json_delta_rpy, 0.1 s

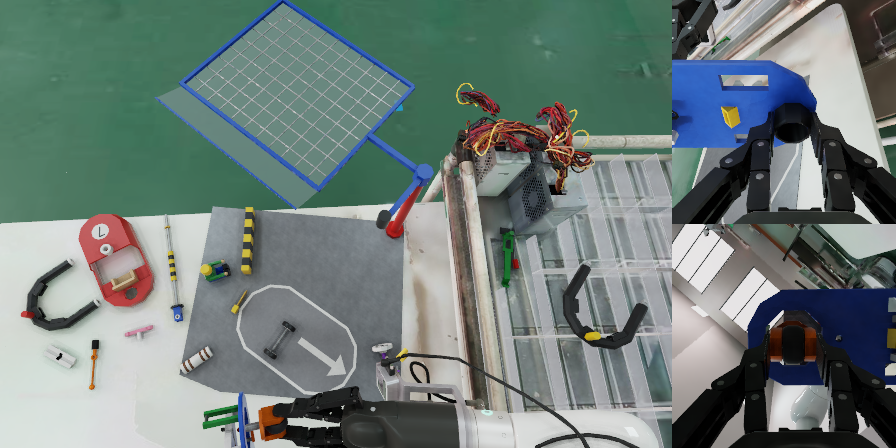R 382 72 286, 2 99 -17, -74 -10 -66, 36. L 255 124 192, 41 -85 -34, -75 -10 -66, 29. Camera 447 23 918, 34 -3 -94, 3 -100 4

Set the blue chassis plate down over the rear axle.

{"right": {"position": {"x": -0.6, "y": 2.6, "z": 0.6}, "grip": 0.00}, "left": {"grip": 0.00}}
